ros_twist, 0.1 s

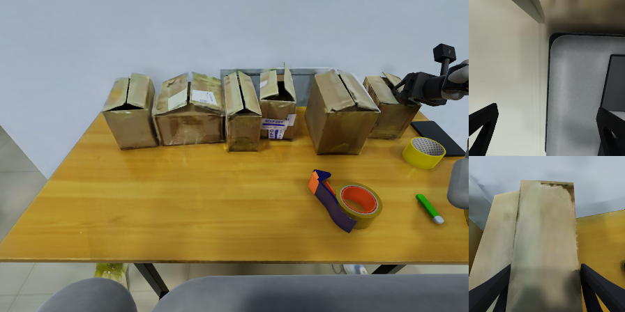R 686 -454 140, 82 7 -56, -7 -97 -23, 59. L 172 239 -340, 15 1 -99, 1 -100 0, 89. Base. Camera 63 58 481, 72 -1 -69, -1 -100 0

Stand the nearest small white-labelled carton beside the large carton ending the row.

right_twist: {linear: {x: 0.001, y: 0.004, z: -0.016}, angular: {x: 0.00, y: 0.00, z: 0.00}}
right_gripper: {position: 0.054}
left_twist: {linear: {x: 0.000, y: 0.000, z: 0.000}, angular: {x: 0.00, y: 0.00, z: 0.00}}
left_gripper: {position: 0.089}
cmd_vel: {linear: {x: 0.000, y: 0.000}, angular: {z: 0.00}}
